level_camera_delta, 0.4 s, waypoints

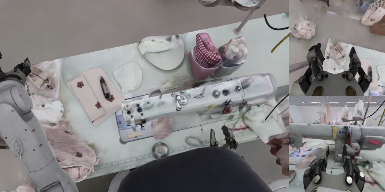R 266 856 55, -26 -24 93, 96 -1 26, 42. L -458 806 275, -35 64 68, 89 0 46, 84. Camera 1006, 0 98 20, 100 0 0

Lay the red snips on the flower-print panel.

R543488520499500501500 L500500500500500500501
